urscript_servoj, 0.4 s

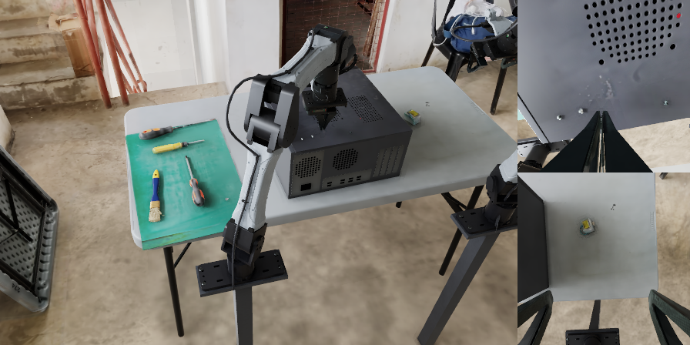R joints -13 78 98 -85 -5 -10, 275 -394 302, 44 -1 -90, -3 -100 -1, 98. L joints -47 113 118 -91 0 -39, 256 69 206, 5 -5 -100, -13 -99 4, 4. Camera -595 449 906, 70 -17 -69, -24 -97 0
servoj([-0.2304, 1.3601, 1.7110, -1.4761, -0.0888, -0.1769]) # right
rq_move(0) # right
servoj([-0.8179, 1.9654, 2.0546, -1.5933, 0.0016, -0.6880]) # left
rq_move(245) # left

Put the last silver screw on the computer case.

servoj([-0.8173, 2.0220, 2.0574, -1.5983, 0.0024, -0.7146]) # left
rq_move(255) # left
